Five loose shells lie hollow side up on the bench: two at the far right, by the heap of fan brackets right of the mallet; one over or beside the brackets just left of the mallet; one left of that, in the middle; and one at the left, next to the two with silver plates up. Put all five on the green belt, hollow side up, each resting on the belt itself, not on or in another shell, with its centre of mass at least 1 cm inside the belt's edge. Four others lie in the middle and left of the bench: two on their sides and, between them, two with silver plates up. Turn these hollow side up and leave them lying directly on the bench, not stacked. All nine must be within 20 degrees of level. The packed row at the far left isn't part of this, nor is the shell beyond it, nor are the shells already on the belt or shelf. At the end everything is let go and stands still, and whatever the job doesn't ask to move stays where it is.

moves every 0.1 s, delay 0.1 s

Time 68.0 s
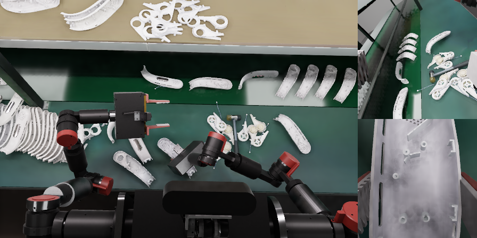C568 R503789327470591530572501569049e588752299 L495715343596524515500553415070e423758297

R500503500500500500517e498506490
R500501500500501500517
R500500500500500500514
hold
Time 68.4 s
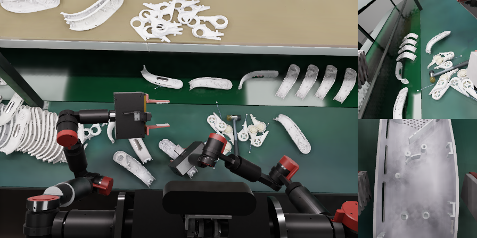C568 R504791328471591530573500569065e588754297 L495715343596524515500553415070e423758297

hold
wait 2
R500480500
R500460500
R514453498500500500504
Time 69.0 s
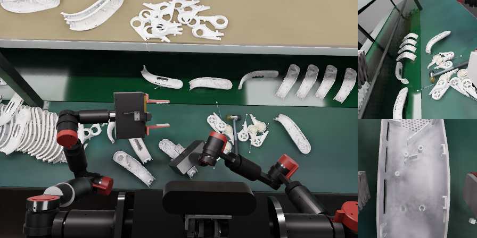C568 R504786328472591530573500569066e587753298 L495715343596524515500553415070e423758297

R529454495500500500504
R540462494
R545468493
R527483497
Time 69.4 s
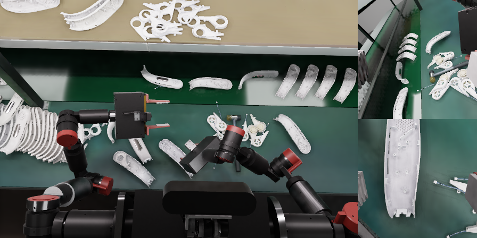C568 R516767325471591530572500569069e587749303 L495715343596524515500553415070e423758297

R507496500
hold
hold
L502504500501502502500e498499502
L507516501503506507500e493495508
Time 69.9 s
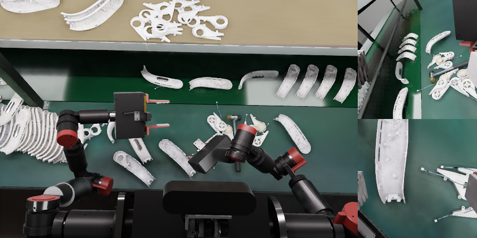C568 R521764325471591530572500569069e590748305 L495715343596524515500553415070e422758297

L512534502504511515500e486490517
L511552503505515523500e480484525
L504567505506518528500e476478529
L490578507506520532500e473473531
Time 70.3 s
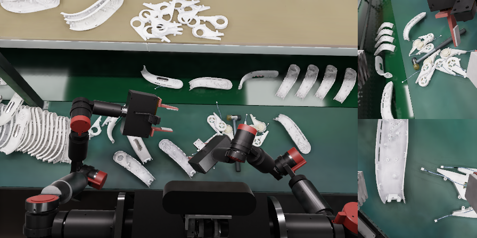C568 R521764325471591530572500569069e590748305 L500733343588547500470555422070e416753305

L472584510505520535500e472468532
L452583513503519537500e472465530
L435575515501517536500e474464526
L425561516500514532500e476467520
